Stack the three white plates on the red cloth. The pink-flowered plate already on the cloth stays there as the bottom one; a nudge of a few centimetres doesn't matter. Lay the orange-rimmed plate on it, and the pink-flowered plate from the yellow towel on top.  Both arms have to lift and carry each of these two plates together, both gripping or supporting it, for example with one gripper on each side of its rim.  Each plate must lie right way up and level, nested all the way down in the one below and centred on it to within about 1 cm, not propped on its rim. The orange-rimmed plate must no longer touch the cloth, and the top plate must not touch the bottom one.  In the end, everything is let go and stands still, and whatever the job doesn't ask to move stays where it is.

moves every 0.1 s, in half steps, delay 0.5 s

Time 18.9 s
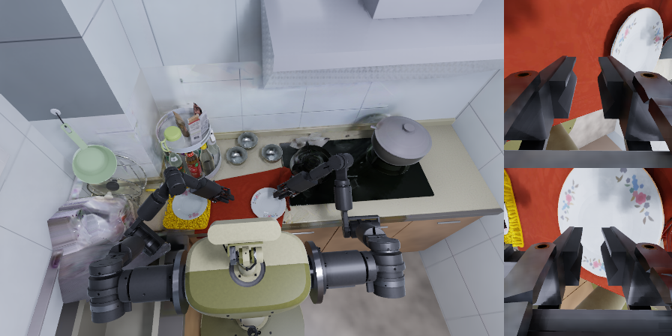C558 R527804398440580499580560502017e597778347 L471803394556582509581443513019e384770341

R396502492500504504500 L385504503e450492470
R392502494500504504500 L384506499e454492470
R390504493502504504500 L386508497
R388506493502504504500 L386510497
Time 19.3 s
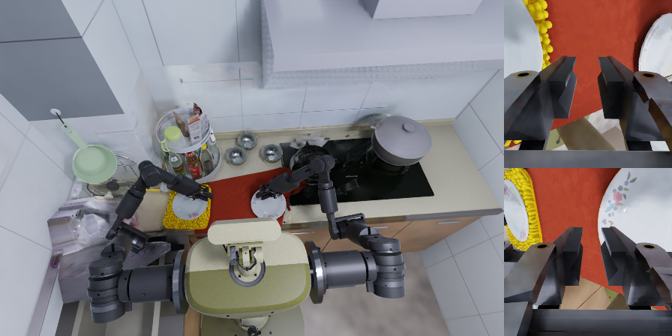C558 R506802396438578502578562499017e584778346 L447802395557582505582443507019e369766338

R396508494500506504500e464480501 L400512494
R402510494e473478508 L410514493
R418512498502502502500 L430516493
R430512497 L448516492
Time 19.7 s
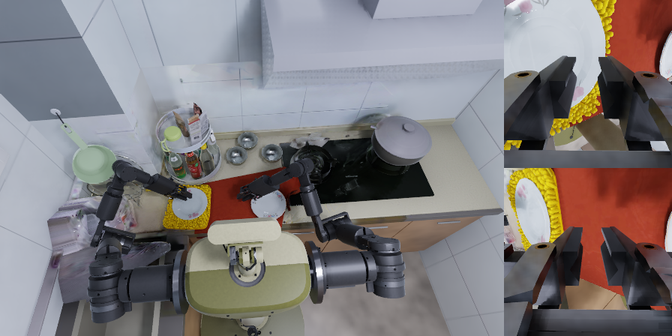C558 R484803395436576504576565496017e571776343 L422802396557582505582443506019e357763331

R452514498 L473516492
R470514498e509488519 L491516491
R486506501e516494521 L498510496
R500502504
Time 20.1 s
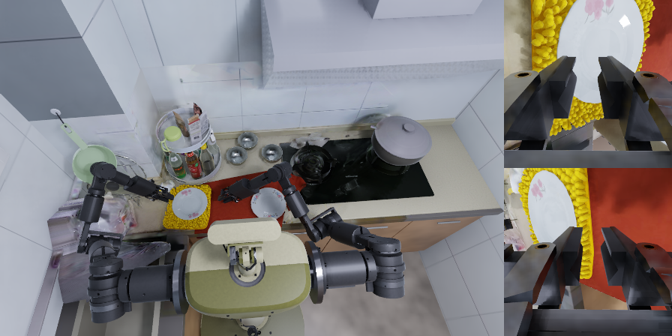C558 R462805394434575507575566493017e562772343 L401805395557582505582443507019e349760326

hold
hold
R494512502 L506510502
R486522503 L512522505
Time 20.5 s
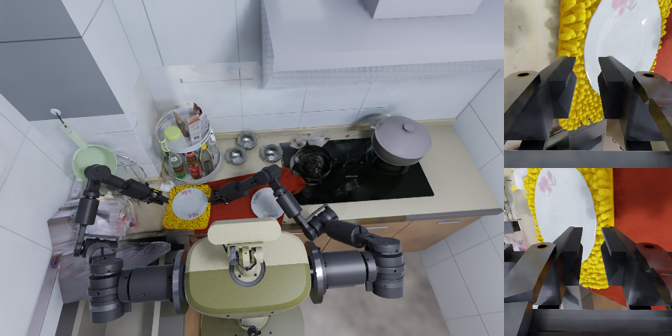C558 R452808393434574507574567493017e559769343 L396808393557582504582443507019e347760323

R480530504 L518530505
R476532504e505490512 L522532506
R476526502e507488519 L522530504
R478520502 L522526502
R482516503 L520518502
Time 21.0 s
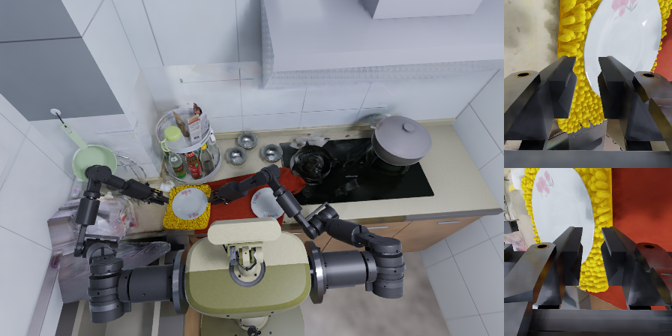C558 R451810394434575507574567494017e559768344 L397810393557582505582443507019e347760323

R484510501 L516512501
R486504501e505488514 L512506501
R490502501e511488519 L508502501
R496500502500502500482 L504500500500500500481
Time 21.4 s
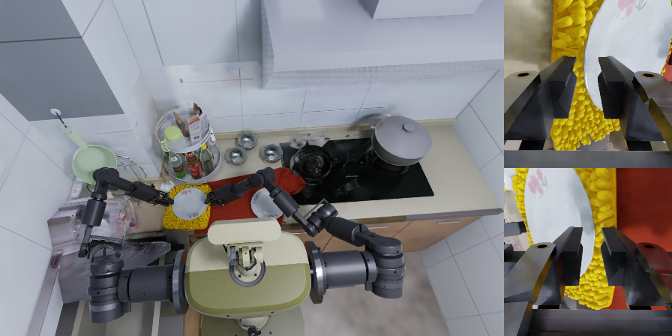C558 R447816395434574507574567493017e558766346 L401816394557582505582443507019e350763323

R500500502500502500482 L500500500500500500481
R500500500500500502490 L498500500500500500490
R498498500500500502495 L502500500500502500492
R500498500500500500495 L502500500500502500492
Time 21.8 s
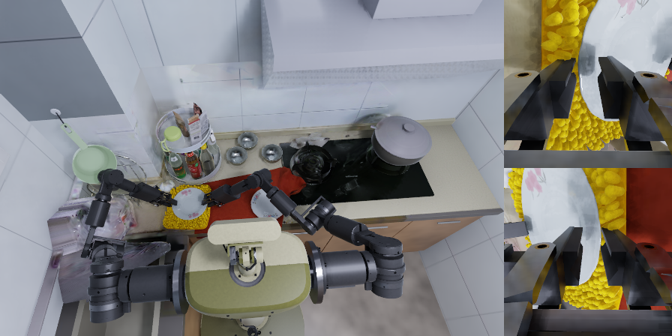C558 R443818395433574507574567493017e557764347 L404818394557582505582443507019e352765323

R500500500500500500495 L502500500500502500492
hold
hold
hold
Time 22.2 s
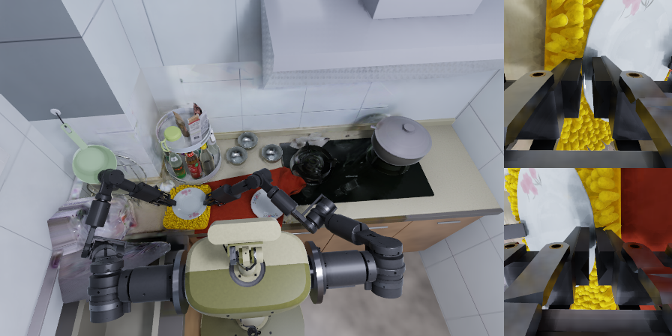C558 R444819396434575508574566493005e558764348 L403819394556583505582444508008e352765323

hold
R502490500 L504492498
R506482500 L508484499
R518478499 L520478502
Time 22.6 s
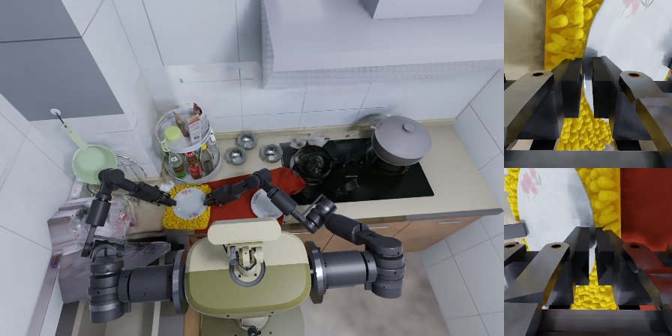C558 R444819395434575508574566493005e558764348 L403819395556583504582444508008e352765324

R528478500 L530476500
R542478501e550510522 L544476501
R552478500e560510525 L554480502
R568482501 L566480501
R576484502 L574482500
R586488501 L586484501
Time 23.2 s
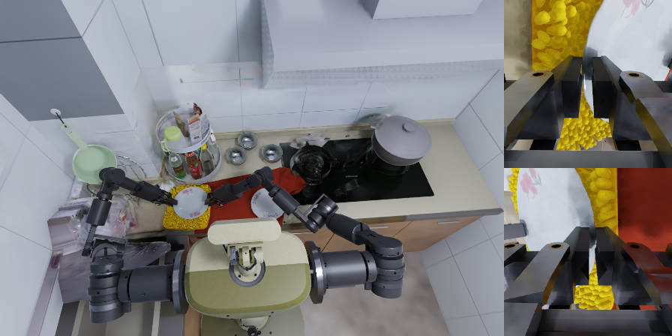C558 R447816395434575508575566493005e561765349 L406816394556583504582444508008e353765325

R596490501 L596486503
R602492502 L602488502
R604494502 L604490502
R604496502 L602492502502498498492e571518522
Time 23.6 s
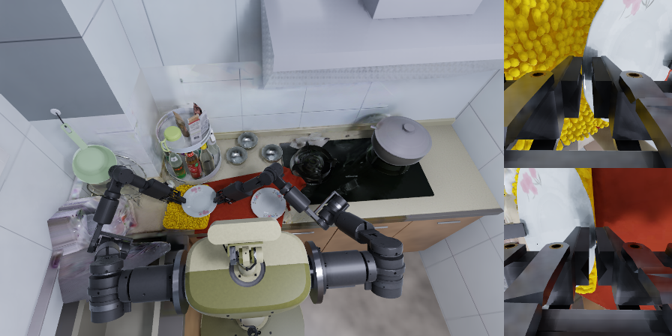C558 R459811395434575508575566493005e573767353 L419811395556583504582444508008e357766328

R608496504500498500495 L606494500e575520520
R606502502498496500495 L604498500500496500492
R604502504498496500495e574506480 L604498500
R604504504500496500495e572504477 L604500500500496500492
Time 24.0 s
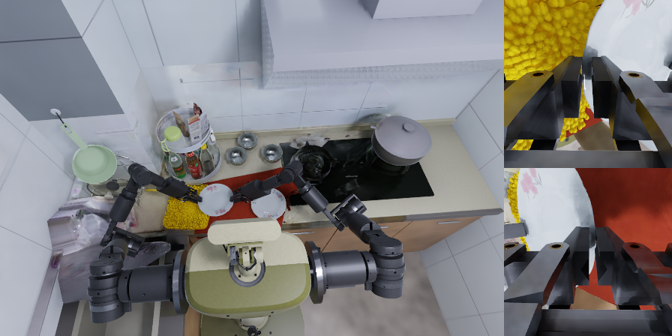C558 R480809395434575508575566493005e590772353 L439809395556583504583444508008e368768334

R604504502500496500495 L606502498
R594506503500496500495 L592504499502496500492
R586508503500496500495 L588506499
R572512502 L574508500500496498492
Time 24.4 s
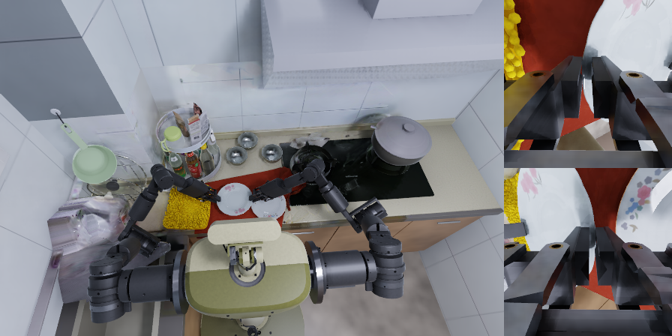C558 R502808396434575506575566495005e608773351 L462808395556583506582444510008e382771338

R564510503498496502495 L564510499
R554510500 L554510498
R544512499 L544510499500498500492
R532510498500498500495 L534510499e503488512
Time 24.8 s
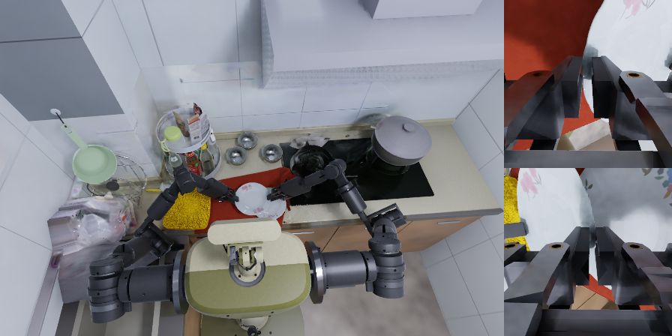C558 R523808398434575504575566497005e623772347 L482809395555583508582444512008e396772341

R524510500 L526508500e493488513
R510504501 L512504501
L504500500
hold
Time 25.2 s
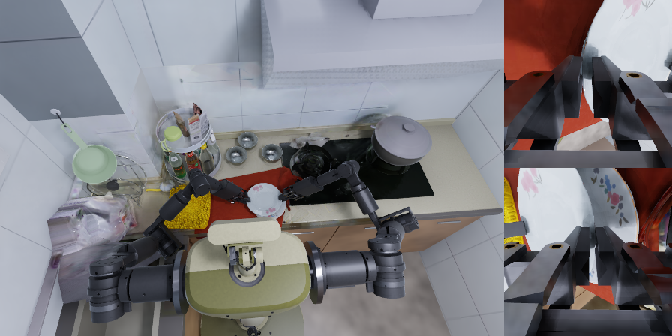C558 R536811398434575502575566499005e631770343 L495811395556583509582444514008e405772342

hold
R500508498 L500506500
R500514498 L502514500
R500516498 L502516500
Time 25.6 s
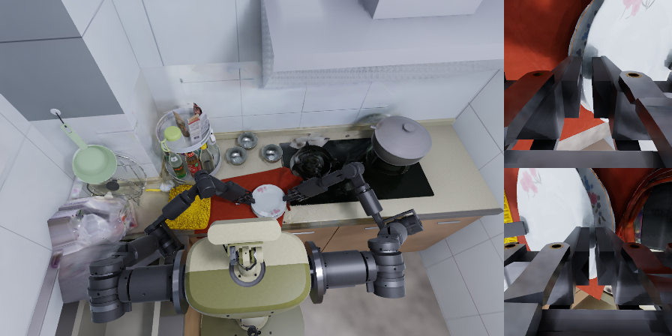C558 R540813398434575501575566499005e634770342 L500813395555583509582444514008e405770343

R502518500 L502516500
R500512500 L502512500
R500508500 L500508500e488498503
R500506500500500500514 L500504500500498500509e486496505
hold
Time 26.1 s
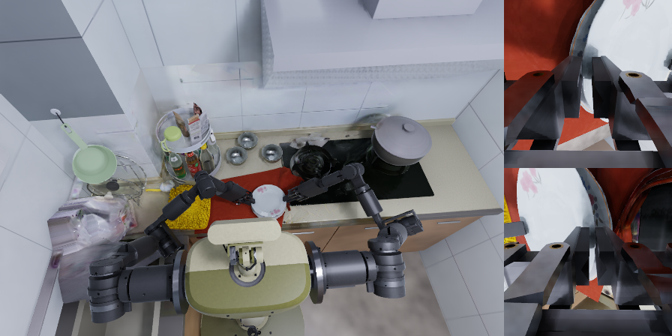C558 R540814398434575502575566499005e634771341 L500814395555583509582444514008e405771343

R502500500500500500508 L498500500500500500514
R504502498 L496502500500500500506
R504504498500500500504 L496502500500500500509
R506504500 L494504500
